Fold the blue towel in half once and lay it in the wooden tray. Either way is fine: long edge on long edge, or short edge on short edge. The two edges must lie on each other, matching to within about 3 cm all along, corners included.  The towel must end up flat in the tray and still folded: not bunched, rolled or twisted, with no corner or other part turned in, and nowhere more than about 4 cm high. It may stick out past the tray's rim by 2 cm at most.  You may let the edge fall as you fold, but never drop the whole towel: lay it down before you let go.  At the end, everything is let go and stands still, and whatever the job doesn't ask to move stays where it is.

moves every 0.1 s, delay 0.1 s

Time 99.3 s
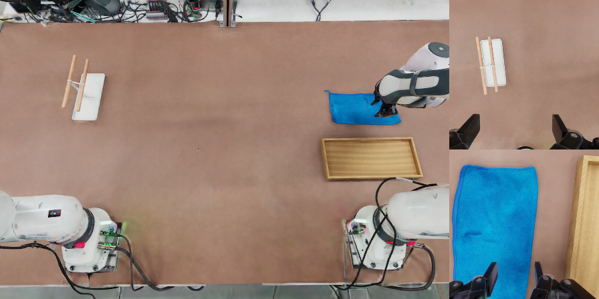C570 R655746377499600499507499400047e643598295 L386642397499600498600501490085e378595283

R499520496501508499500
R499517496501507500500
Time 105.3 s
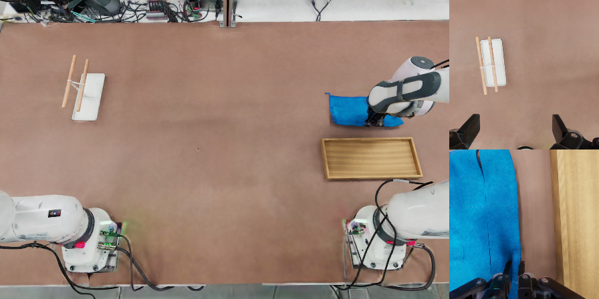C570 R652755367498599483495483402009e643601301 L386642397499600498600501490084e378595283

R497451454489497499491
R499462450489496499491
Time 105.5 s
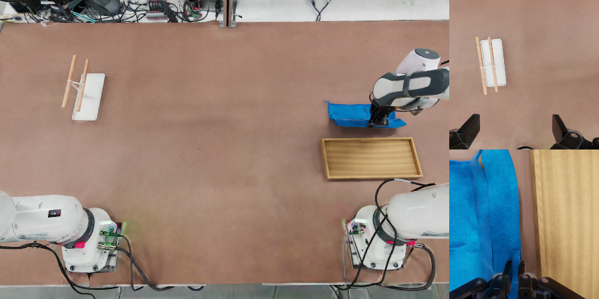C570 R650748362497597477496477403009e642598295 L386642397499600498600501490084e378595283

R500470445488496498491
R501473444488495498491
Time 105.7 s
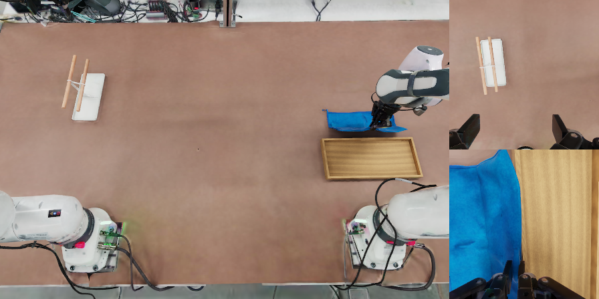C570 R649745355497595470497470405009e642597291 L386642397499600498600501490084e378595283

R503479443487495498491
R504485442486496497491
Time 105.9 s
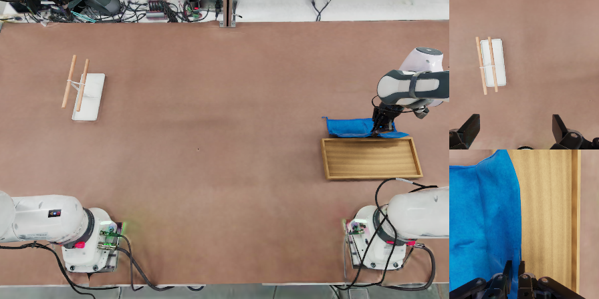C570 R648743348497593463499463407009e641596288 L386642397499600498600501490084e378595283

R506490443485496497491
R507495443489497497491
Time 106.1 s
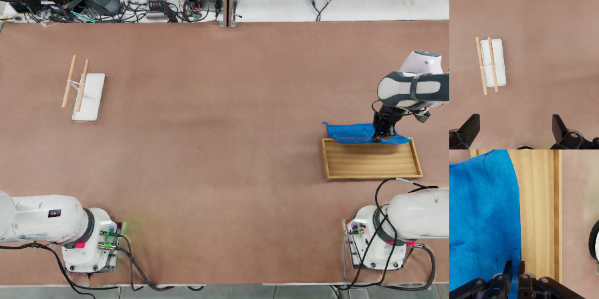C570 R647742340497589455500455411009e641596287 L386642397499600498600501490084e378595283

R507498447494497497491
R508499452497497497491
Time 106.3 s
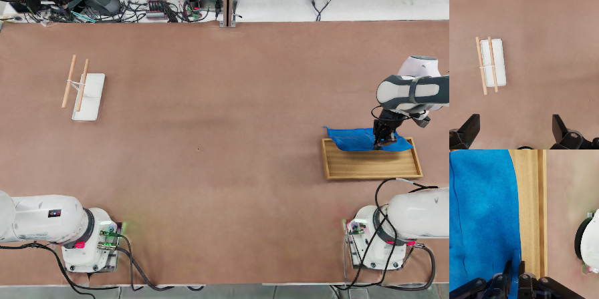C570 R647744333497587450500450413009e641596287 L386642397499600498600501490084e378595283

R509495464500498497491
R509494471502498497491
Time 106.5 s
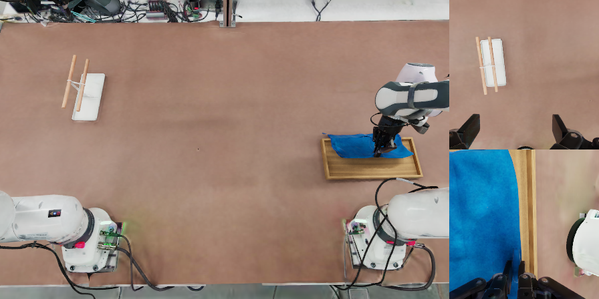C570 R647745327497585447501447415009e641596286 L386642397499600498600501490084e378595283

R510493475503498497491
R510494476503498497491
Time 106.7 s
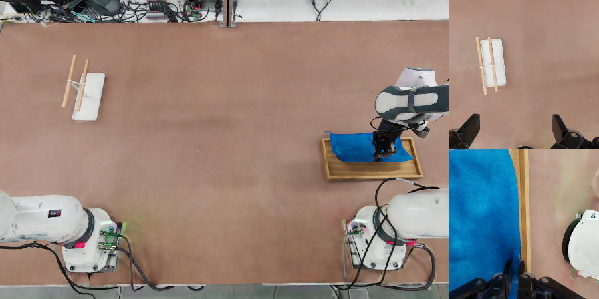C570 R647745324497585447501447415009e641595284 L386642397499600498600501490084e378595283

R510494478504498497491
R510494481504498497491
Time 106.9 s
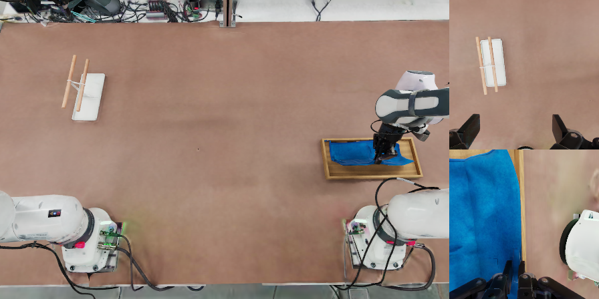C570 R647746321497585447501447415009e641595283 L386642397499600498600501490084e378595283

R510494483504499497491
R510493484504499497491
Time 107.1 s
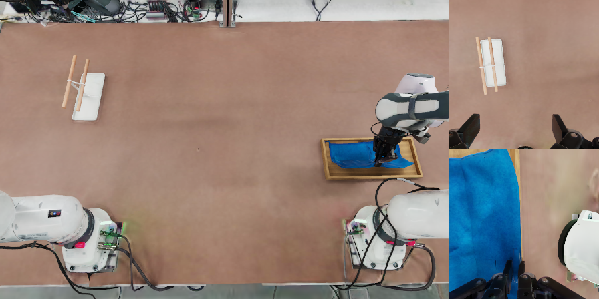C570 R647746320498585447501447415009e641595281 L386642397499600498600501490084e378595283

R511494484503499497491
R511494485503498497491
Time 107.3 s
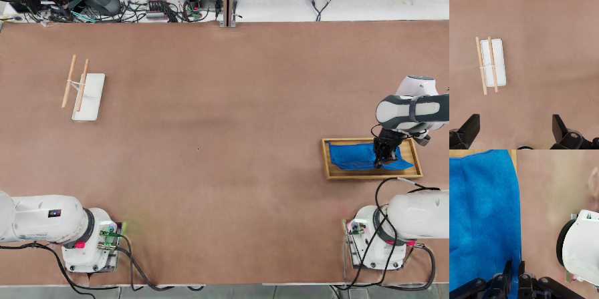C570 R647746318497585447501447415009e641595280 L386642397499600498600501490084e378595283

R511494488503498497491
R510493491504498497491
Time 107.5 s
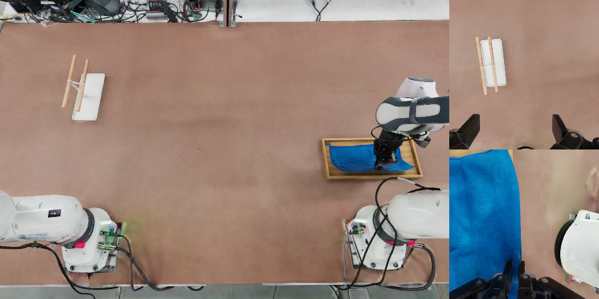C570 R647747317498585447501447415009e641594280 L386642397499600498600501490084e378595283

R510492493504499497491
R510492494504499497491
